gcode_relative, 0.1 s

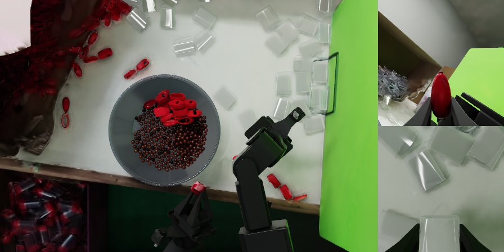R 615 -231 65, 27 -27 -92, -73 -68 -1, 37. L 479 -42 221, 82 -21 53, -53 -63 57, 18. Camera 563 -22 1298, 6 0 -100, -2 -100 0

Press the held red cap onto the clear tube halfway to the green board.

T1 G91 G1 X1.0 Y0.0 Z10.6 A0.6 B-1.8 C0.4 S30.6
T2 G91 G1 X-0.1 Y-0.1 Z0.3 A0.1 B-0.1 C0.0 S10.8
